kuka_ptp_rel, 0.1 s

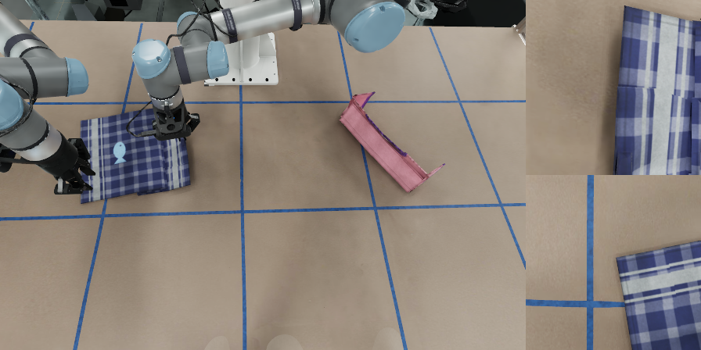R joints 55 -69 98 -89 125 135, 550 -387 143, 0 0 -100, -100 1 0, 37. L joints -20 -165 -54 -95 -103 -86, 375 -187 58, 0 0 -100, 17 -99 0, 12. Camera 851 -5 809, -41 7 -91, 5 100 5

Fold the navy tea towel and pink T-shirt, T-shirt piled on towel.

R: GRIP(37.1)
L: PTP_REL {A1 -0.61, A2 -0.72, A3 -2.03, A4 2.84, A5 -0.43, A6 0.45}
L: GRIP(0.0)
